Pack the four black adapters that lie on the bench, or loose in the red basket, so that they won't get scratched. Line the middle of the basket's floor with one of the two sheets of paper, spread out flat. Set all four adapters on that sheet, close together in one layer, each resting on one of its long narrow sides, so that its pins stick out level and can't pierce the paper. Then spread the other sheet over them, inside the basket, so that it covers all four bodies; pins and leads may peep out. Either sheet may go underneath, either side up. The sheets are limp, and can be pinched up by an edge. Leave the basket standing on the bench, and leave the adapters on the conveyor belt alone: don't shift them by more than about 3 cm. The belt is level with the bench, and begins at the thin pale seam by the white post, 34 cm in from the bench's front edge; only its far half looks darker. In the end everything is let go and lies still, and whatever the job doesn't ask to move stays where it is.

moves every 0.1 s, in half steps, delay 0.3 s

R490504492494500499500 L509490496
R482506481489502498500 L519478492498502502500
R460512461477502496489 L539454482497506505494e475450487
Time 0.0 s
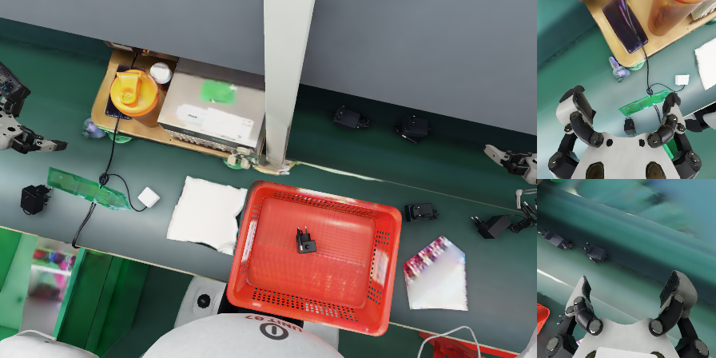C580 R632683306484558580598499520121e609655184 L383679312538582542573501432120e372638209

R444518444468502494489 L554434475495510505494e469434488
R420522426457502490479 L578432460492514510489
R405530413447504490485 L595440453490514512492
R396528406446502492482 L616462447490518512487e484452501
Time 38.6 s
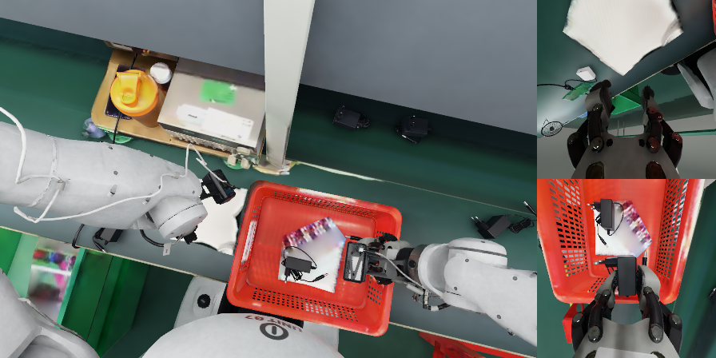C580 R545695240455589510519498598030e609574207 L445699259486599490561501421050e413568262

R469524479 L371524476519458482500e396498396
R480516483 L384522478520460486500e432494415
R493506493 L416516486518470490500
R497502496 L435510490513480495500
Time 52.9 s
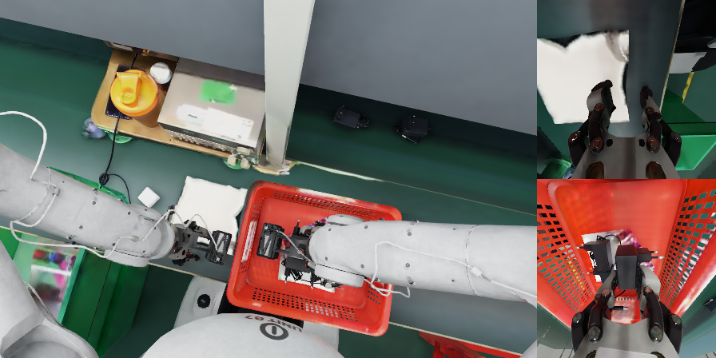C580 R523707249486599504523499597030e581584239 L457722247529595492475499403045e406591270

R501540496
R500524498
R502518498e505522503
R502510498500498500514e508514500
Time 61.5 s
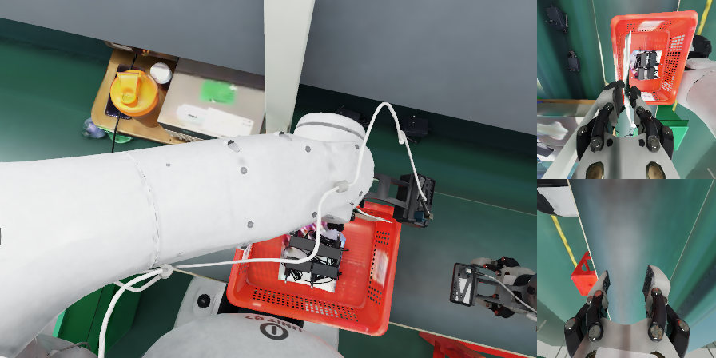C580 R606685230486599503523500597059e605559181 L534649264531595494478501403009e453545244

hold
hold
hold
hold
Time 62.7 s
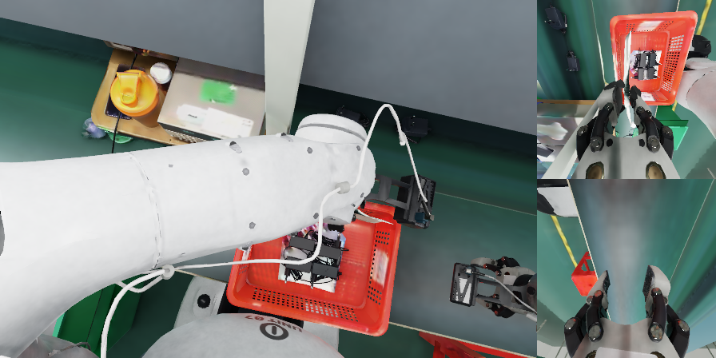C580 R606685230486599503523500597059e605559181 L534650263531595493477500403009e453546244

hold
hold
hold
hold
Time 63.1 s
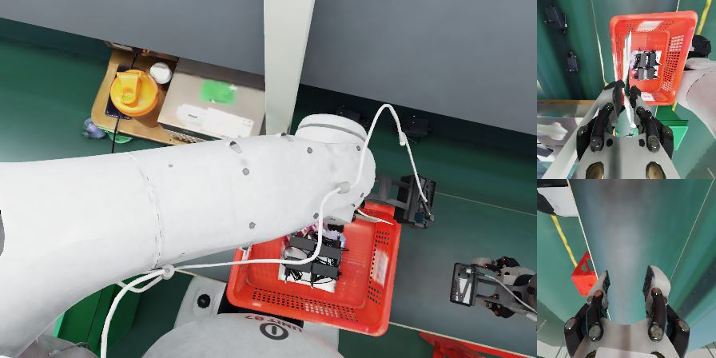C580 R606685230486599503523500597059e605559181 L534650263531595493477500403009e453546244

hold
hold
hold
hold
hold
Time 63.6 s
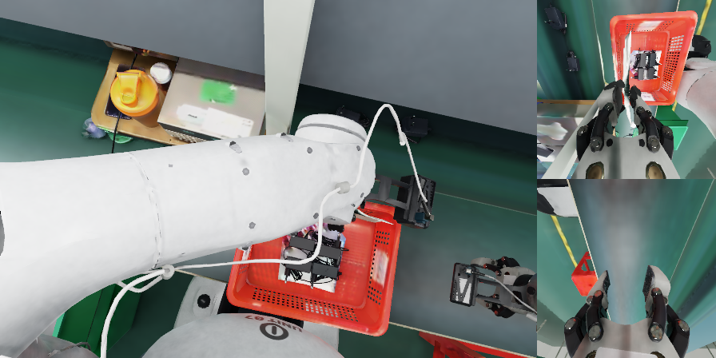C580 R606685230486599503523500597059e605559181 L534650263531595493477500403009e453546244

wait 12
L500514502500498502492
L500530502
L501560506
L500580508
L497596505
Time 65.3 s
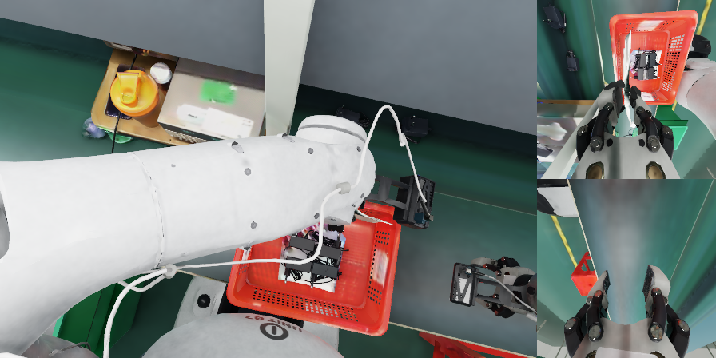C580 R606685230486599503523500597059e605559181 L534652263530595493478500402009e455547245

L499598504
L496590491e523550542
L494580479e514548540
L490564451
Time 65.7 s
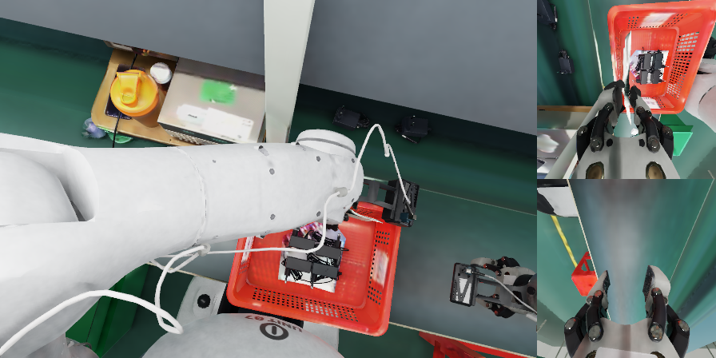C580 R606685230486599503523500597059e605559181 L534669264530595494478500402009e460553250

L486556438
L485552434496502503492
L483552434e509534523
L485554434494500501492e504544532
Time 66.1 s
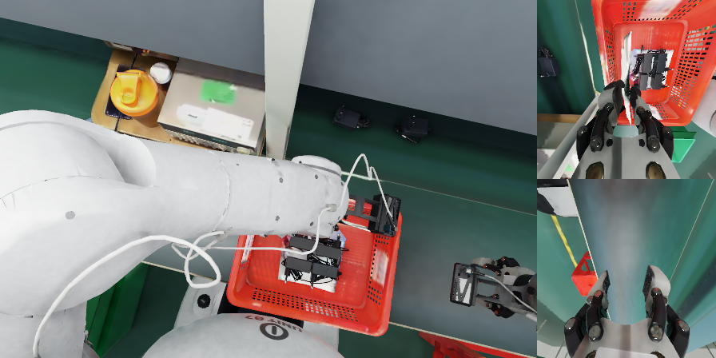C580 R606685230486599503523500597059e605559181 L533682258530595494479501402009e464561256

L483556426486500503492
L483554426484502503492
L483554426484502503492
L481546426488500502492e503556528
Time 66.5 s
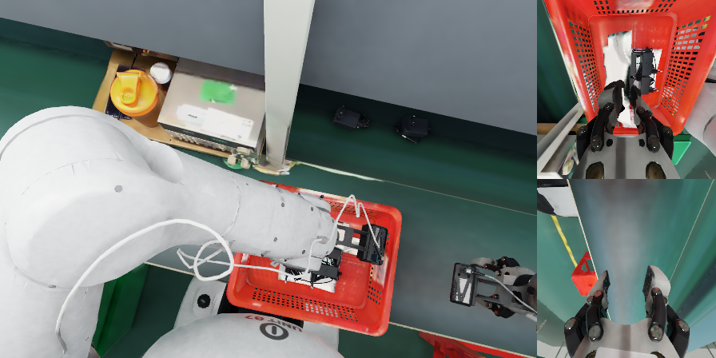C580 R606685230486599503523500597059e605559181 L529693245529595490479496402009e466568260

L481536426e499554529
L486534440
L492538457
L494542479
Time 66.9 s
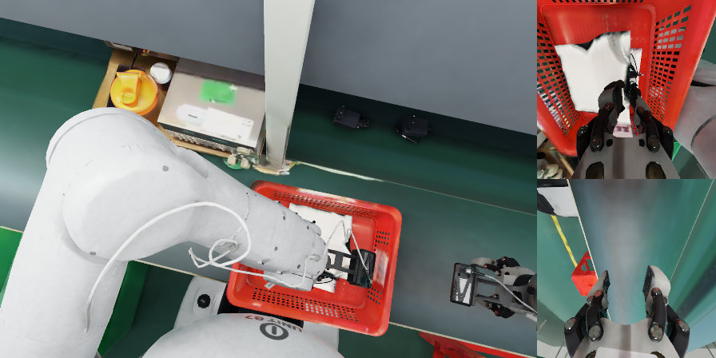C580 R606685230486599503523500597059e605559181 L526702231527595483479489403009e469577263

L498542490e500554518
L500532502e488550523
L502520500
L504508501500498500526
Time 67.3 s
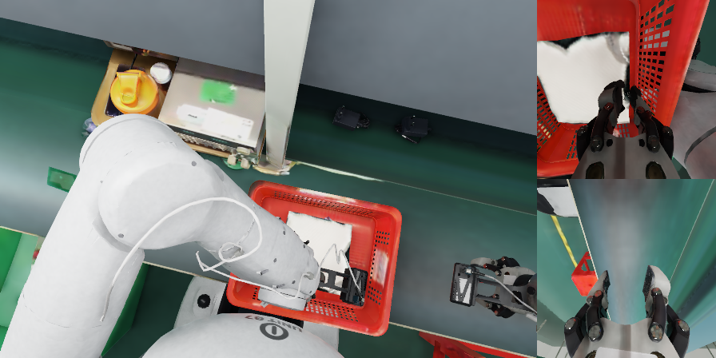C580 R606685230486599503523500597059e605559181 L525709225527595482477488403009e471584265

L503504504502500500526
L501502504502500500521
L503502504502500500505
L501502504
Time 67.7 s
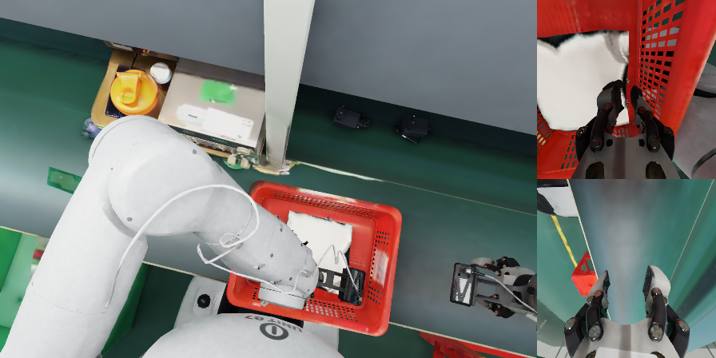C580 R606685230486599503523500597059e605559181 L525712224527595481478487403030e470589267

hold
hold
hold
hold
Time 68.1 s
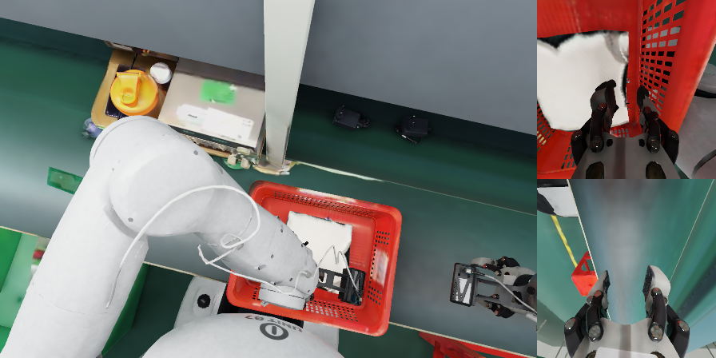C580 R606685230486599503523500597059e605559181 L525712225527595482478488403034e469588267

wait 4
L502484500
L502466500
L498430502
L494406503e445442509
L469412530502500500505e421440511
L445432552502500498505
L408460573504500499509
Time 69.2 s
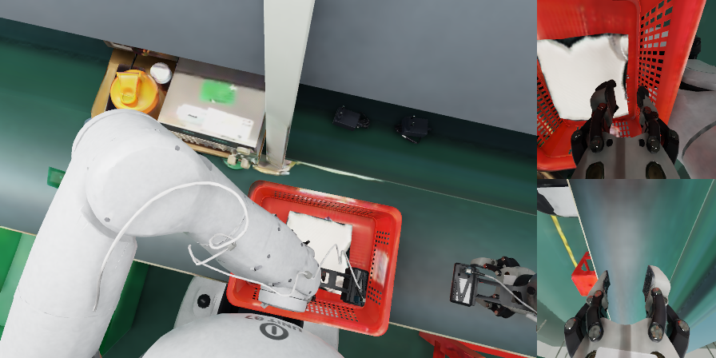C580 R606685230486599503523500597059e605559181 L524700226526595483479488403034e463581268

L387478581506500499507
L375484581504498501510
L375484581504498501507
L377484581506496499511
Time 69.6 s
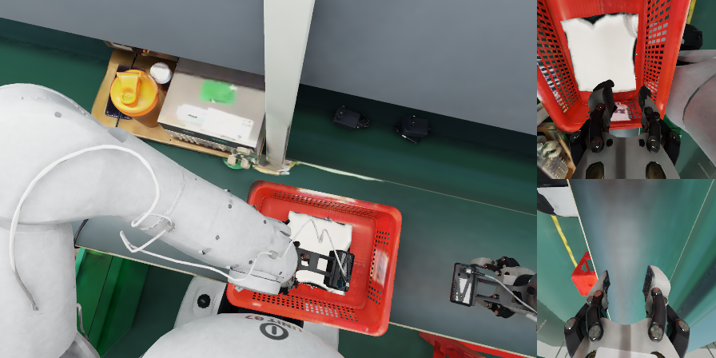C580 R606685230486599503523500597059e605559181 L509691239528595485477491403043e444571268

L377486581504496499507e366484463
L377486579504496499508e367494455
L380486583506496499505
L389484579506496499500
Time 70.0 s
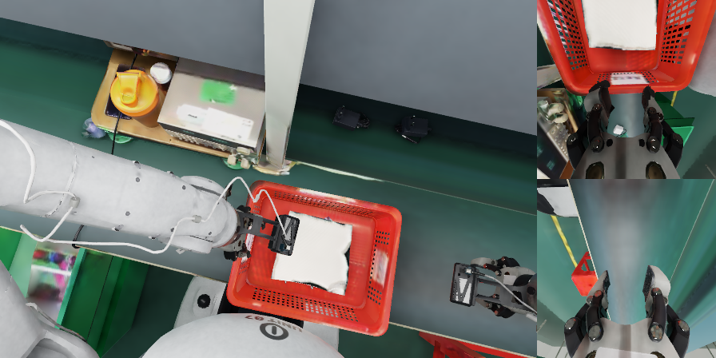C580 R606685230486599503523500597059e605559181 L485688255529595488476495403055e421564263

L397484575504496499500
L424488558e431514459
L445492543504496499500e447516470
L470494524
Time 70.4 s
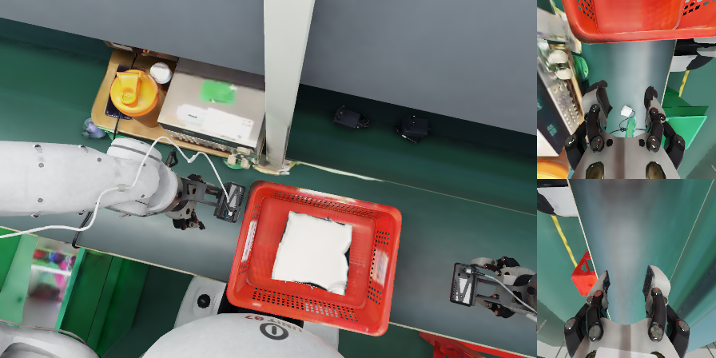C580 R606685230486599503523500597059e605559181 L462686270529595491476498403060e401564254

L482496514
L493498505
hold
hold
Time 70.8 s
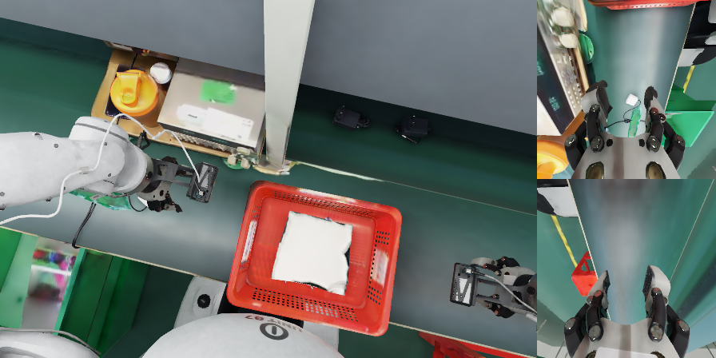C580 R606685230486599503523500597059e605559181 L454685276529595493478500403060e393565249

hold
hold
hold
hold
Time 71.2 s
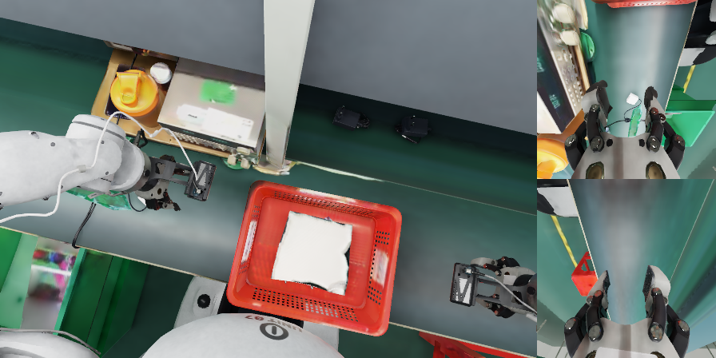C580 R606685230486599503523500597059e605559181 L454685276529595493478500402060e393565249

hold
hold
hold
hold
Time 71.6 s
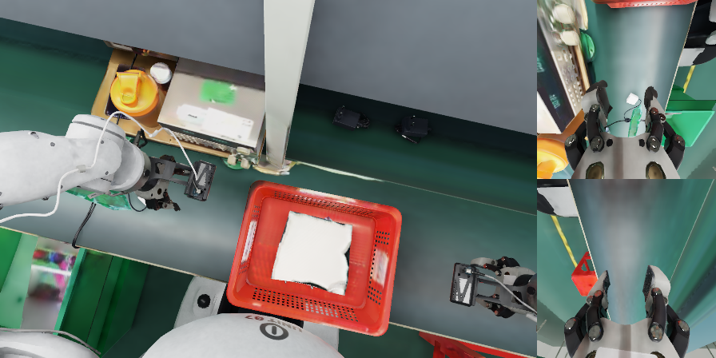C580 R606685230486599503523500597059e605559181 L454685276529595493478500402060e393565249

hold
hold
hold
hold
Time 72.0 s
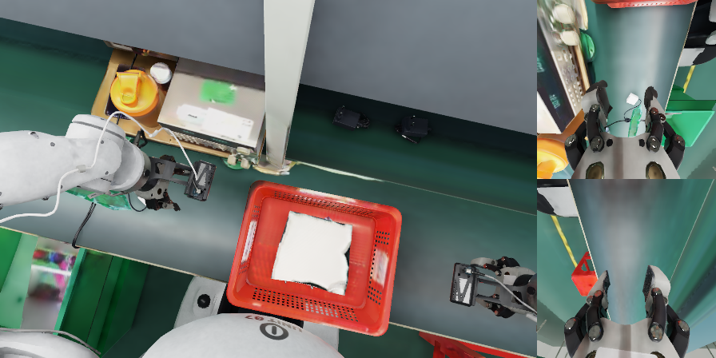C580 R606685230486599503523500597059e605559181 L454685276529595493478500402060e393565249

done
